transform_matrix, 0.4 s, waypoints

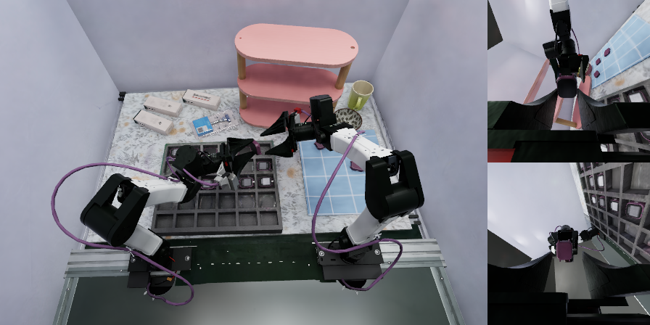R 295 -52 231, 7 96 -26, -42 -21 -88, 63. L 271 -3 239, 14 -98 14, -39 -18 -90, 40. Camera -197 9 938, 51 1 -86, -2 -100 -3
right matrix: 0.906 -0.417 0.072 0.295 -0.172 -0.208 0.963 -0.052 -0.387 -0.885 -0.260 0.231; gripper: 0.063
left matrix: -0.911 -0.389 0.137 0.271 -0.071 -0.180 -0.981 -0.003 0.406 -0.904 0.137 0.239; gripper: 0.040

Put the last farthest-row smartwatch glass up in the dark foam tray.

right matrix: 0.817 -0.515 0.260 0.309 -0.475 -0.345 0.809 -0.098 -0.328 -0.784 -0.527 0.218; gripper: 0.064
left matrix: -0.811 -0.524 0.261 0.271 -0.255 -0.084 -0.963 0.045 0.526 -0.848 -0.066 0.221; gripper: 0.029
